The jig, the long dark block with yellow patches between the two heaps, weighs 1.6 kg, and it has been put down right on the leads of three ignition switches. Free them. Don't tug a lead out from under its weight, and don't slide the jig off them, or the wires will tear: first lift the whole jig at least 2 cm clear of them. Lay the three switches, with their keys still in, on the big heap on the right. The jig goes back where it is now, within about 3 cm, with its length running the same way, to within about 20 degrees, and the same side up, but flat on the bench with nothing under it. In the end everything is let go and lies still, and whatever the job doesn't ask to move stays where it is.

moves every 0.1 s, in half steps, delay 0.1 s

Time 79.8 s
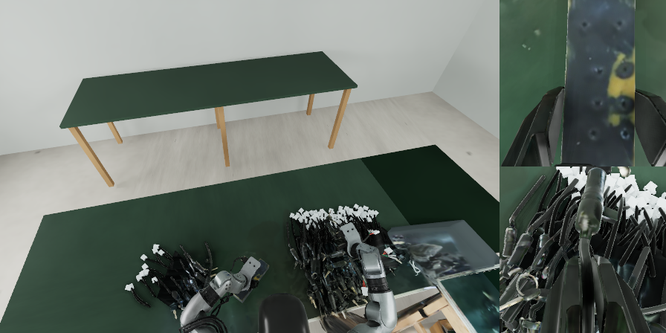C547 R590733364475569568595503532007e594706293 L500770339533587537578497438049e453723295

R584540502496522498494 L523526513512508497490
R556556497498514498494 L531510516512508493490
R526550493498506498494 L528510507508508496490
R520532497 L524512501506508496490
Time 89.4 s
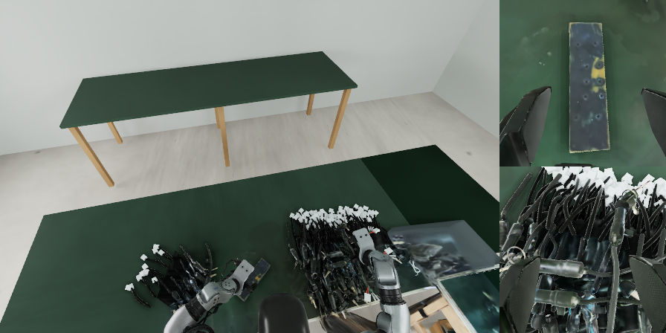C547 R592727356477568570596502529064e598703285 L499752336547574549573499432071e444716285

hold
hold
hold
hold
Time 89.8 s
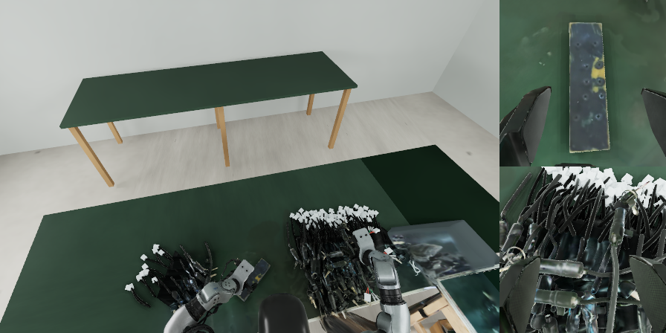C547 R592727356477568570596502529064e598703285 L499752336547574549573499432071e444716285

hold
hold
hold
hold
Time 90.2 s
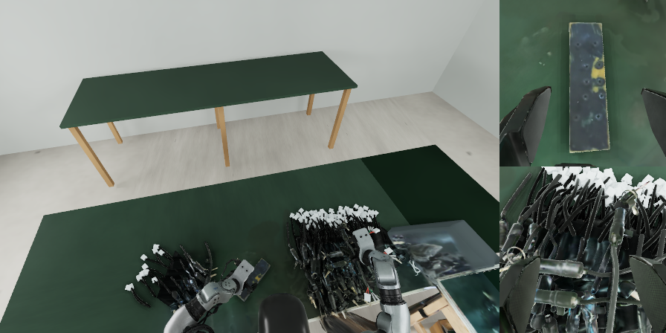C547 R592727356477568570596502529064e598703285 L499752336547574549573499432071e444716285

hold
hold
hold
hold
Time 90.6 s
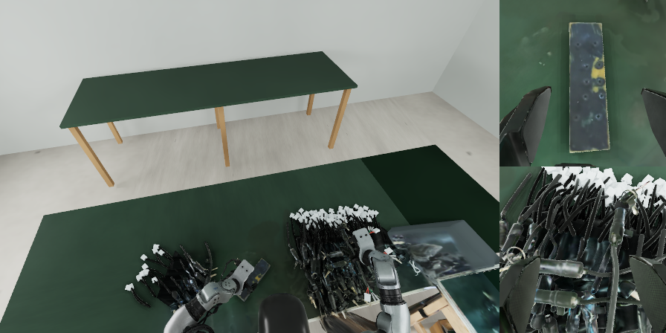C547 R592727356477568570596502529064e598703285 L499752336547574549573499432071e444716285

done
